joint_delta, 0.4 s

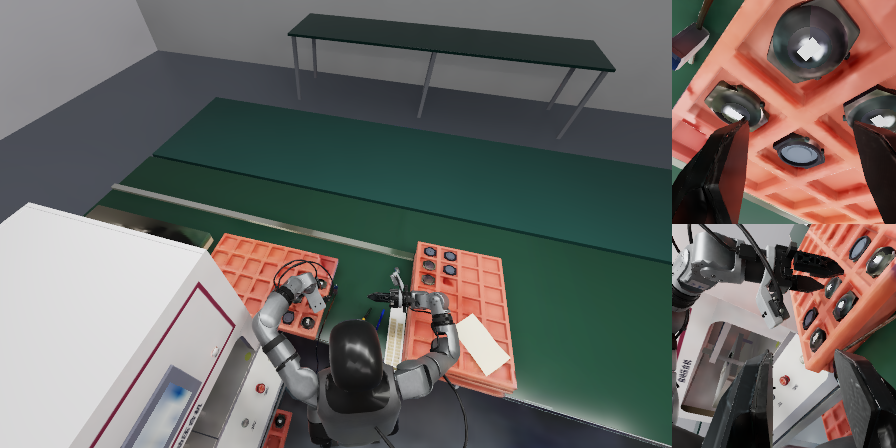R joints -38 -52 1 10 97 76 33, 281 -84 187, 20 97 -13, 45 -21 -87, 34. L joints -116 56 -116 12 0 -22 -50, 352 130 104, 27 -2 -96, -41 90 -14, 58. Camera -128 67 1104, 63 -4 -78, -6 -100 0

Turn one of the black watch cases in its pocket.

R463526528534501510497499 L503475497578558349538501
